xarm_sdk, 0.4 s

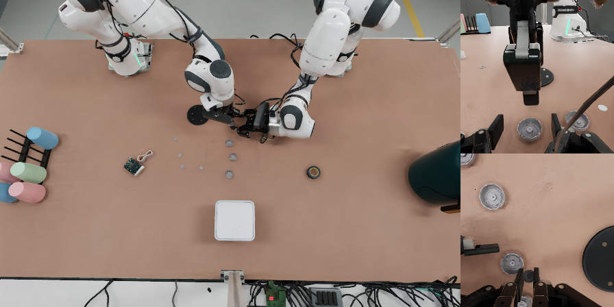R 316 -15 50, -3 1 -100, -29 -96 0, 16. L 332 26 37, -28 -89 -35, -95 30 1, 63. Camera 855 22 1061, -33 -1 -94, -1 100 -1
right.set_servo_cartesian([315.5, -15.1, 49.5, 179.8, 1.9, -17.0])
right.set_gripper_position(156)
left.set_servo_cartesian([332.4, 26.4, 37.1, 178.6, -69.3, -106.1])
left.set_gripper_position(600)

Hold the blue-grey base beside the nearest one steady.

right.set_servo_cartesian([319.5, -14.7, 53.8, 179.8, 0.3, -18.0])
right.set_gripper_position(3)
left.set_servo_cartesian([331.1, 24.9, 36.8, 179.0, -69.1, -106.7])
left.set_gripper_position(602)
